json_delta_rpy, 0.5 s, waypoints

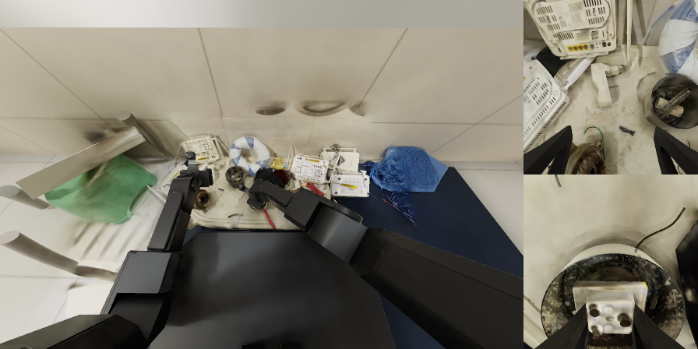R 471 43 34, 0 1 -100, 86 -50 -1, 33. L 546 285 200, 70 5 -71, 6 -100 -1, 69. Base. Camera 219 23 749, 51 1 -86, 0 -100 0

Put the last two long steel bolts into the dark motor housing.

{"right": {"position": {"x": 1.5, "y": 0.2, "z": -3.3}, "rotation": {"roll": -0.8, "pitch": 0.0, "yaw": 0.4}, "grip": 0.00}, "left": {"position": {"x": -0.7, "y": 0.6, "z": 1.4}, "rotation": {"roll": -0.2, "pitch": 0.0, "yaw": 0.5}, "grip": 0.70}}
